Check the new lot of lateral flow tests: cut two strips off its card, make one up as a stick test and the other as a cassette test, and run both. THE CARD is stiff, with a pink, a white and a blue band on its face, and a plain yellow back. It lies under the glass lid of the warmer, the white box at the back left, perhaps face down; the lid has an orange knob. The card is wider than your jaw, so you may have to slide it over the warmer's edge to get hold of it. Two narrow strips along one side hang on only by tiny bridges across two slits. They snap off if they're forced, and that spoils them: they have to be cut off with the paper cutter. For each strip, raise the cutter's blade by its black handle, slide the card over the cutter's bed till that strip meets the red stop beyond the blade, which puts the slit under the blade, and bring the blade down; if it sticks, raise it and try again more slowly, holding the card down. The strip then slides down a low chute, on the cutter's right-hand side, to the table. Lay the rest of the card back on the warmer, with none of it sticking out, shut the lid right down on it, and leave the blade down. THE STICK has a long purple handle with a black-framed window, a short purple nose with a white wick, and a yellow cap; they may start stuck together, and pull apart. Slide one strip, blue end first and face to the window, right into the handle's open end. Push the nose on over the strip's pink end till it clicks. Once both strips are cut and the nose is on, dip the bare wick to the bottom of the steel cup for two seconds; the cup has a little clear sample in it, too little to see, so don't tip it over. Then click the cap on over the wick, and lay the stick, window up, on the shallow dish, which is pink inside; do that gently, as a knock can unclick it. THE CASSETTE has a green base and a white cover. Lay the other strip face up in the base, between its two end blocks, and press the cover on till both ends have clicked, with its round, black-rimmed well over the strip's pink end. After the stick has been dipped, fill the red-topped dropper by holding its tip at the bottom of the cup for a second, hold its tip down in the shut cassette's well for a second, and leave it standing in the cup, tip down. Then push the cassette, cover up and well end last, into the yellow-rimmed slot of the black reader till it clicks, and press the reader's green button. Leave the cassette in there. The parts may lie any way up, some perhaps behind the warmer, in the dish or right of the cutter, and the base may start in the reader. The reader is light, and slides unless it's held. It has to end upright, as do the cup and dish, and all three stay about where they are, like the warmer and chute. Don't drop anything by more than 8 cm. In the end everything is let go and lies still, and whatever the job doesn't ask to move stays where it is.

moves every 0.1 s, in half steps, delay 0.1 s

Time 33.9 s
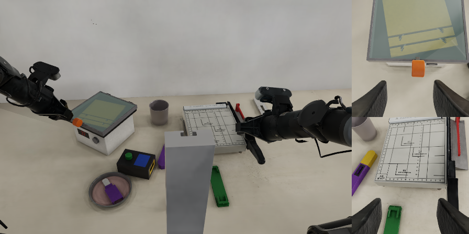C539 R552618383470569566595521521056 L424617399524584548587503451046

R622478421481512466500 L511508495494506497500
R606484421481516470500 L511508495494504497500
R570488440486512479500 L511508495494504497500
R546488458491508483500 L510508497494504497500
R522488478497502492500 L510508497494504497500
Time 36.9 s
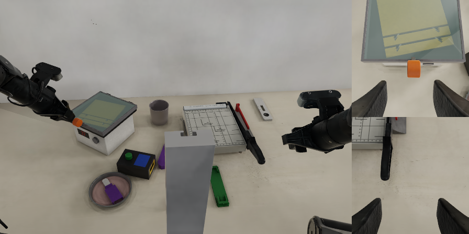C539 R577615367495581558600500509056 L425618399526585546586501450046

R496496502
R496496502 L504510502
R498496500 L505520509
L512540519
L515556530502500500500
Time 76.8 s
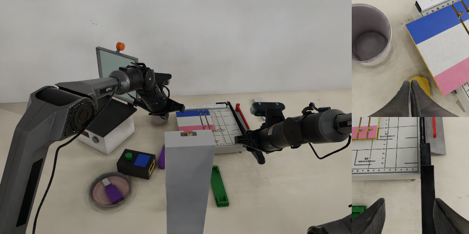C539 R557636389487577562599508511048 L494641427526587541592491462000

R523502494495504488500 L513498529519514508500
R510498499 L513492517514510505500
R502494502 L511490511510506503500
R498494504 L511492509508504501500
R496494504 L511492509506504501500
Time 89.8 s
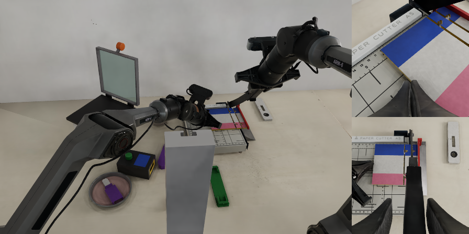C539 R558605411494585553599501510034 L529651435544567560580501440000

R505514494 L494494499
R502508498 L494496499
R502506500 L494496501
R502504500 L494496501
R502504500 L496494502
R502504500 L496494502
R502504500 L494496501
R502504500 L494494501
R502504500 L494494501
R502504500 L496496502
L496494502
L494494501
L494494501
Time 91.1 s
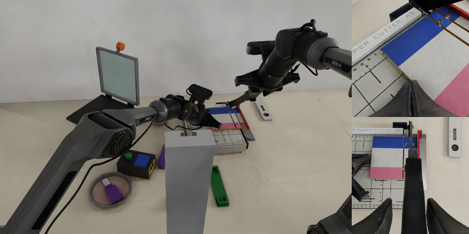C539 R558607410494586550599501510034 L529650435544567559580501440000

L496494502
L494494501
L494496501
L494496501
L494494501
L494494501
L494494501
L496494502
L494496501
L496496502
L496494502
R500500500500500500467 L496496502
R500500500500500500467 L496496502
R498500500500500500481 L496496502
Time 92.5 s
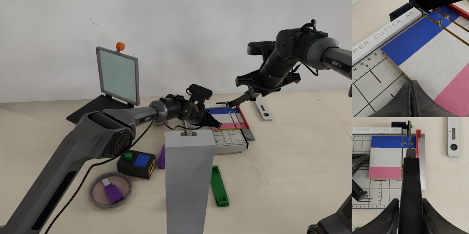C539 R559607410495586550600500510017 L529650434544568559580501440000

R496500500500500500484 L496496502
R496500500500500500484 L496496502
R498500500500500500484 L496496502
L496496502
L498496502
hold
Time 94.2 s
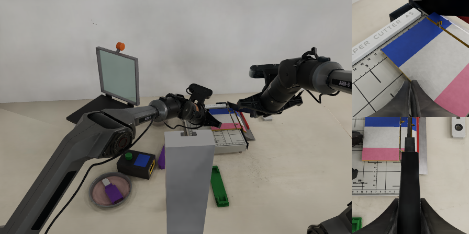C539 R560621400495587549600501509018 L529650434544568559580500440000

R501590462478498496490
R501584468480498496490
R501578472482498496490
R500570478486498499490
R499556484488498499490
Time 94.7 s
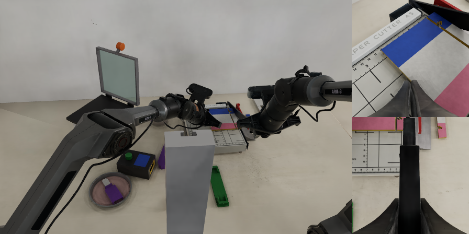C539 R561633394496591541600501508018 L529650434544568559580500440000

R499540490492498499490
R499528494494498497490
R498524496494498497490
R498520496
R498518496
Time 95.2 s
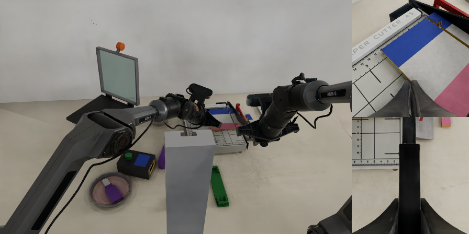C539 R561638393496592538600501508018 L529650434544568559580500440000

R498516498
R498514498
R498514498
R498514498
R498522496
R499530494
R499548490492498499490
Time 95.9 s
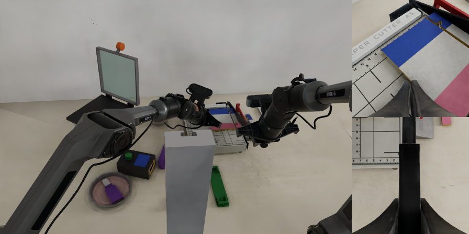C539 R561639392496593538600500508018 L529650434544568559580500440000

R499562488490498499490
R499558490490498499490
R499546494492498499490
R498534496494498499490
R498532496
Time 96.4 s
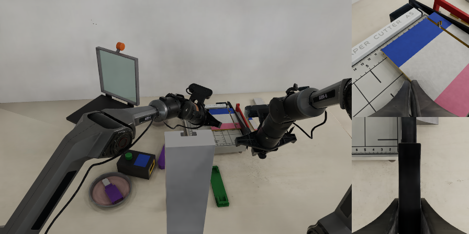C539 R561647391497594534600500508018 L529650434544568559580500440000

R498530498
R498530498496498500490
R498528498
R498526498
R498520500
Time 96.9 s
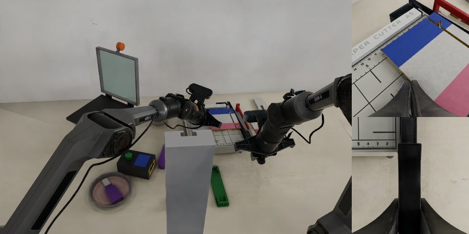C539 R561651390497594533600500508018 L529650434544568559580500440000

R498522498496498500490
R498522498
R498522498
R498522500
R498522500
R498522498
R498522500
R498522500
R498522498
R498522498496498500532
R498522500496498500532
R498518498496498500524
R498504502500500500506
R498500504
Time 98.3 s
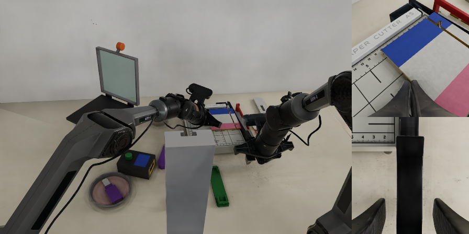C539 R561654390497595530600500510048 L529650434544568559580500440000

R496500504
R498498504
R498498504
R498498504
R498498504
R498498504
R498484498
R499468494
R499442484
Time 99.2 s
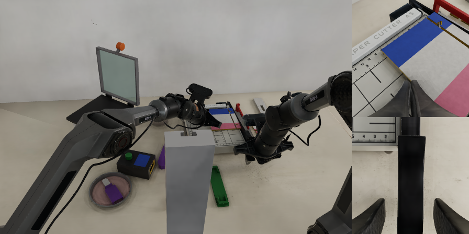C539 R561653389498595530599499510048 L529650434544568559580500440000

R502424478
R501424510505494494500
R500432546507486487500
R510436591510484475500
R521438618511484469500
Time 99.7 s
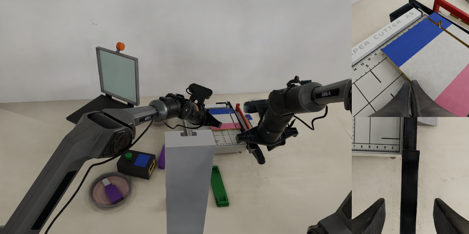C539 R562641392500595533599495514048 L529650434544568559580500440000

R540460632505494472500
R554482635500504480500
R560512632494512497500
R561532630491516511500
R536534616494514524500
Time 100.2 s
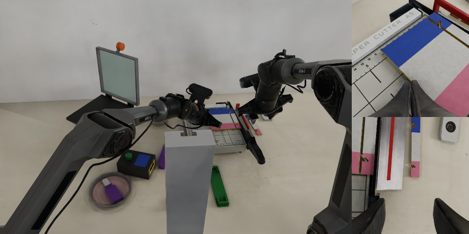C539 R571638423512593534597482514048 L529650434544568559580500440000

R511530603495510532500
R493514576497504528500
R487504553500500524500
R490496525501500514500
R495492512501500508500
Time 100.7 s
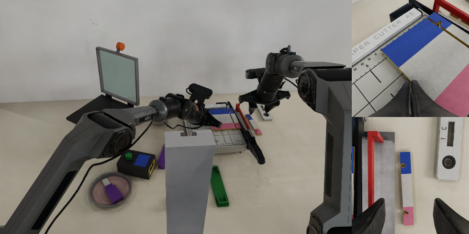C539 R572643438499595532599498510048 L529650434544568559580500440000

R498492504
R500492504
R500492504
R502492504
R502492502
R502492502
R500492502
R500492502
R500492502
R500492502
R500492502
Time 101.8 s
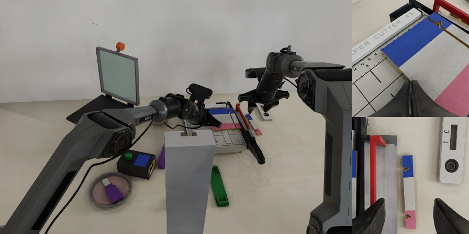C539 R571643438498595532599499510048 L529650434544568559580500440000

R500492502
R502492502
R502494502
R500496502
hold
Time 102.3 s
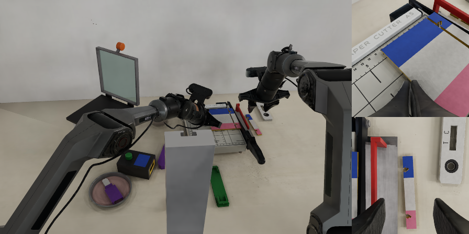C539 R572643439497595532599500510048 L529650434544568559580500440000

hold
hold
R500516498500498500481
R500532496500496500481
R501568492500492500490
R503596488500488500500
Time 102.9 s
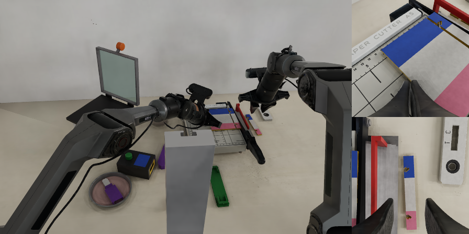C539 R571644438496595532599500512030 L529650434544568559580500440000

R503590490500492500500
R502570496
R502540502
R502524504
R502514500
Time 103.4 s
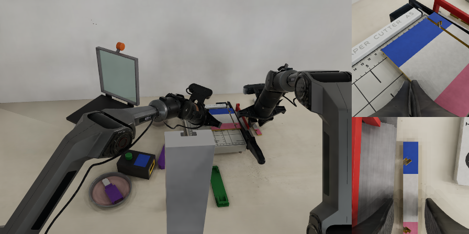C539 R572658437495595531599500516030 L529650434544568559580500440000

R502510498
R502508498
R502508498
R502508498
R502508498
R502508498
R502508498
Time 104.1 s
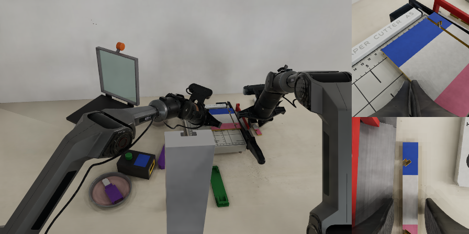C539 R572659437495595532599500516030 L529650434544568559580500440000

R500506498
hold
hold
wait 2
R496502500500498500495
R496500500500498500495
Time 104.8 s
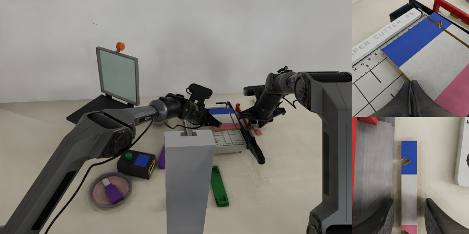C539 R572659437495595532599500516029 L529650434544568559580500440000

R496500498500498500490
R496502498498500500490
R496502498498500500490
R498500498498500498491
R498502498498500498493
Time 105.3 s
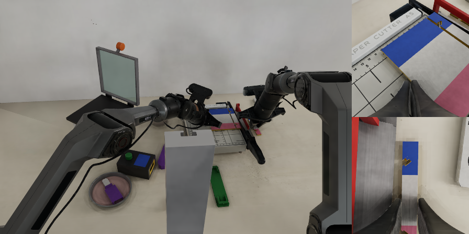C539 R572659437494595532599500516015 L529650434544568559580500440000

R496500498498500500493
R498500498498498500495
R498502498498498498505
hold
hold
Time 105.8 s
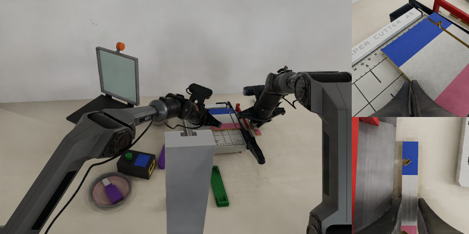C539 R572659437494595532599500516015 L529650434544568559580500440000

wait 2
R498486498
R498470498
R498438498
R498404498
R498414504
R499442506
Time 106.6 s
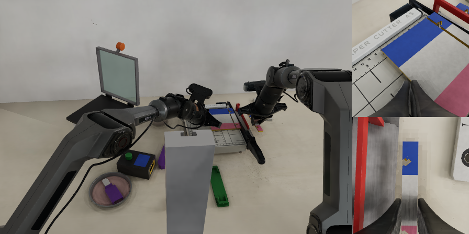C539 R572652436495595529599500516015 L529650434544568559580500440000

R480432476509518509500
R463402446514534517500
R443386417518546524500
R432390406520550524500
R428430389514546521500
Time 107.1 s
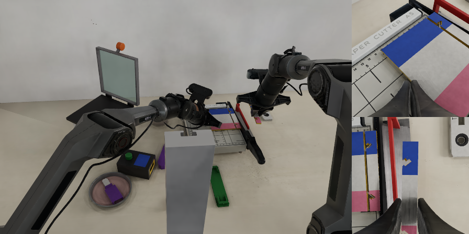C539 R565637426493593535600507499015 L529650434544568559580500440000

R427464377508542519500
R427506375503530510500
R429532377501520506500
R428554385498504498500
R430566391499492494500
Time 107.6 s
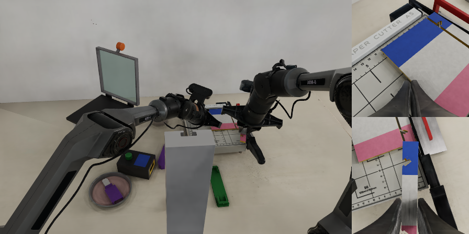C539 R550636399496593537596514477015 L529650434544568559580500440000

R427570393497476488500
R425572393497466486500
R430558403499462486500
R438548412499460488500
R454528436499470492500
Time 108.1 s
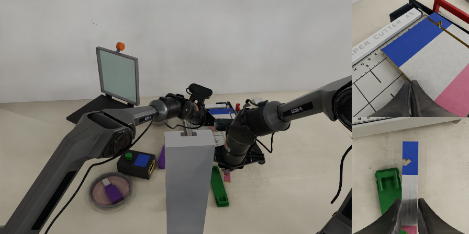C539 R536650376498594533600503496015 L529650434544568559580500440000

R468514453498478496500
R482506476500488500500
R493502489
R498500496
hold
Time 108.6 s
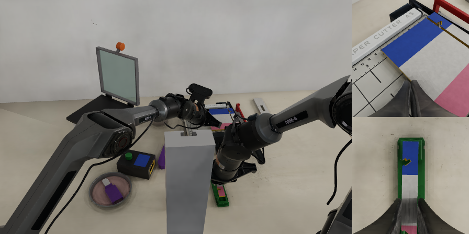C539 R531653369497595532600500509015 L529650434544568559580500440000

hold
hold
hold
R500506500
R502514502500498500500
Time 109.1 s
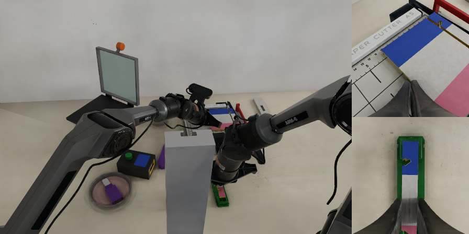C539 R531653369497595532600500509015 L529650434544568559580500440000

R502518502
R504520502
R504514500
R506508501
R506504503
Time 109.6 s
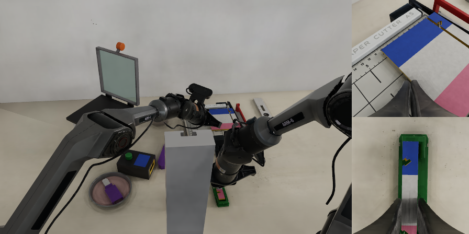C539 R530655369496594533599501511015 L529650434544568559580500440000

R504504502
R504504502
R504504502
R504504502
R504504502
R504502502
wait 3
R502504502
R502506502
R502508502
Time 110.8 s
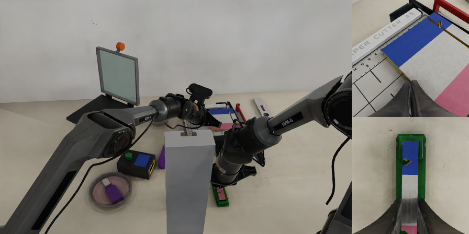C539 R531656369496595532599500511015 L529650434544568559580500440000

R502508502
R502506500
R502506498
R504506498
R504508496
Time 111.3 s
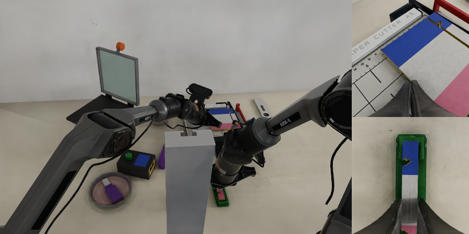C539 R531657369496594533599501511015 L529650434544568559580500440000

R502508498
R502506500
R500506500
R502504500
R502504500
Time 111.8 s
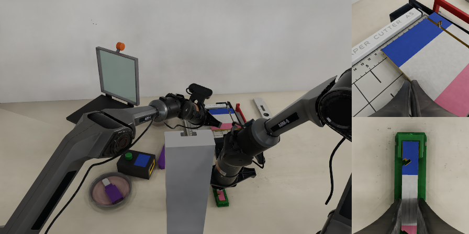C539 R531658369496595532599500511015 L529650434544568559580500440000

hold
hold
hold
hold
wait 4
R500500500500498500516
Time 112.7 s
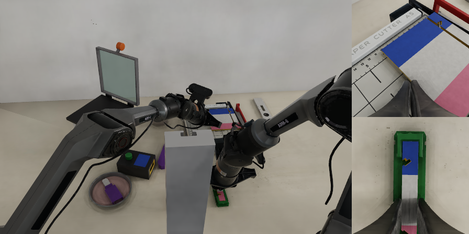C539 R531658369496595532599500511015 L529650434544568559580500440000

R500500500500498500516
R500500500500498500510
hold
hold
hold
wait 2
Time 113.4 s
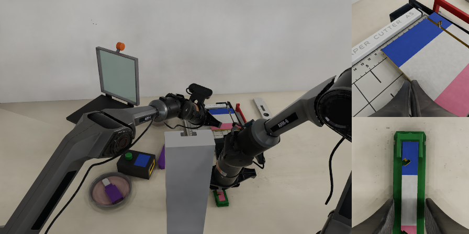C539 R531658369496595532599501511030 L529650434544568559580500440000

hold
hold
R500484500
R500470500
R500436500
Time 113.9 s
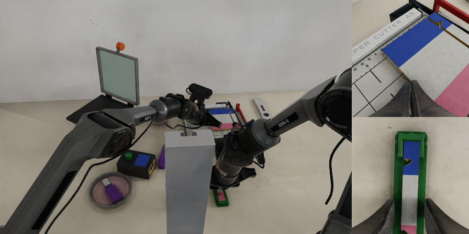C539 R531658369495595532599500513030 L529650434544568559580500440000

R500408502
R510422505499512506500
R522450506499518510500
R556460525506526519500
R583454542516532526500
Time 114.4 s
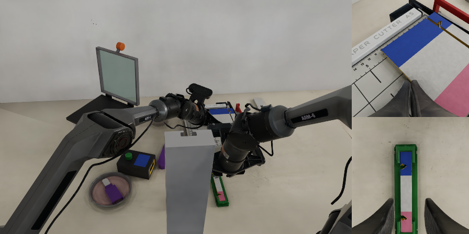C539 R534645370495594533600504506030 L529650434544568559580500440000

R597452565531510515500
R593452581542486500500
R585462578541476488500
R582470566538476481500
R562482542528484484500
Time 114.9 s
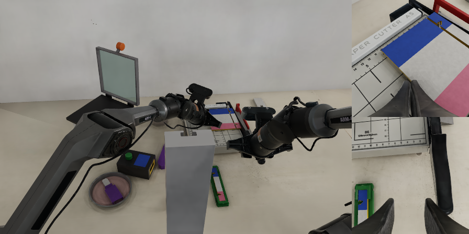C539 R554638383492586551600507505030 L529650434544568559580500440000

R546486526519492490500
R523490514511496495500
R509490509506498499500
R499490506
R497490506
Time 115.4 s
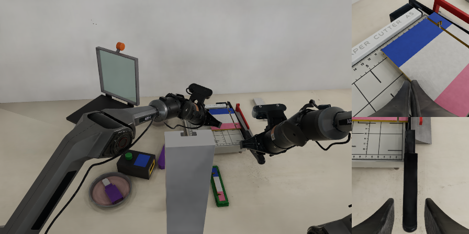C539 R561638387494581558599499511030 L529650434544568559580500440000

R497490506
R497490506
R497490506
R495490506
R495490506
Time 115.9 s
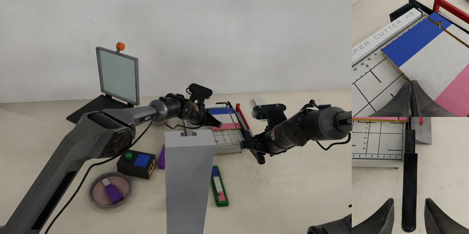C539 R562638387494582558599499511030 L529650434544568559580500440000

R495490506
R495490506
R495490506
R495492506
R498492504
R498494504
R498494504
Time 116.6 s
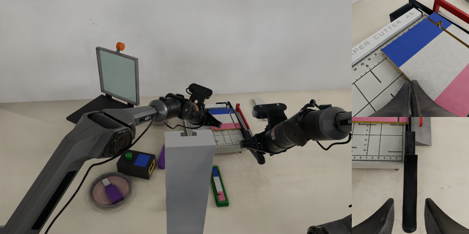C539 R561637387494581558599500511030 L529650434544568559580500440000

R498496504
R498496504
R498496504
R498496504
R498496504
R498496504
R498496502
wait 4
R500508502494500499519
R500514502488500499519
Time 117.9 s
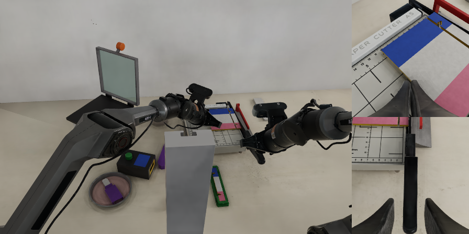C539 R561636387494580559599500510034 L529650434544568559580500440000

R500536502468500495510
R504558498451502492500
R504570498449500491500
R504574496454500494500
R504564496470500495500
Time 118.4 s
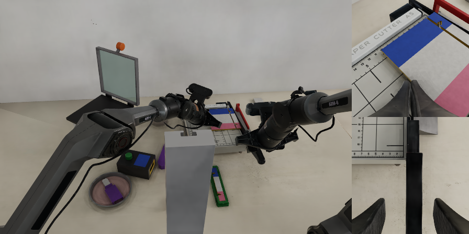C539 R560643390496591541600501510048 L529650434544568559580500440000

R504552498482500496500
R506536499490500497500
R504526500
R504516500
R504510498
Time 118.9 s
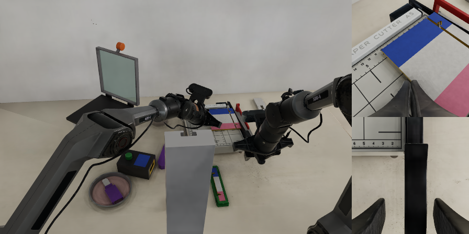C539 R560651390497595532600500509048 L529650434544568559580500440000

R504508498
R504508496
R504508496
R504508496
R506508497
R504508496
R504508496
R504508496
R506508497
R504508496
R504508496
R504508498
R504506496
R504506496
R504506498
R504506498
R504506498
R504506498
R504506498
R502504498
hold
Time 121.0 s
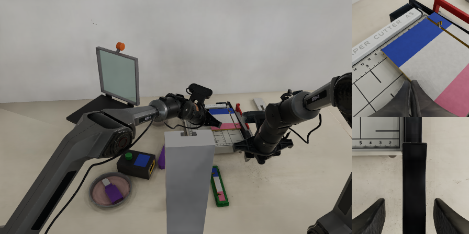C539 R560651390497595532600500509048 L529650434544568559580500440000

hold
R502500498500498500460
R502500498500498500460
R500500498500500500466
R496500498500500500484
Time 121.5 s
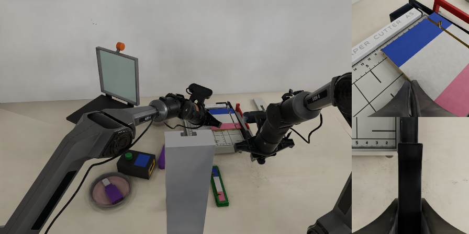C539 R561652390497595532600500509018 L529650434544568559580500440000

R496502498500500500484
R496500498500500500484
R496500498
R496500498
R496502498
R496502498
R496500498
R496500498
R496500498
R496502498
R496502498
R496500498
R496500498
R496500498
R496502498
R496500498
hold
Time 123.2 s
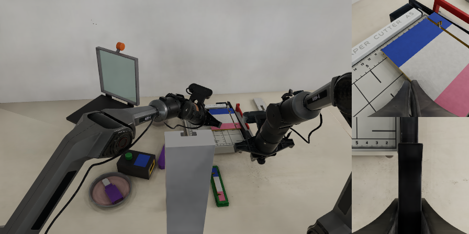C539 R561652390498595532600499509018 L529650434544568559580500440000

hold
R496502498
hold
R498480500502500502490
R498458504504500502490
R497412516510500503490
R495366528516500503490
R494342544522500504490
R493332558524500504490
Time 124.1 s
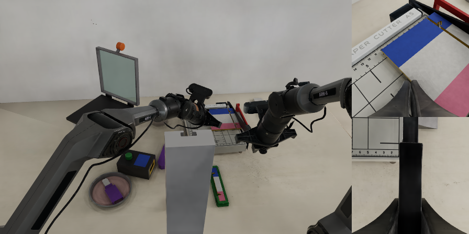C539 R561641392498594533599498511018 L529650434544568559580500440000

R489332573528502507490
R488328587532502507490
R484326607535502509490
R483326623539502510490
R485366599535502509490
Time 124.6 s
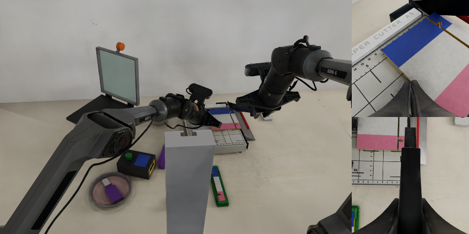C539 R560615405498593538599497512018 L529650434544568559580500440000

R487404573533502509490
R490432549531502509490
R490440543529502511490
R493446537529504511490
R493450534529502511490
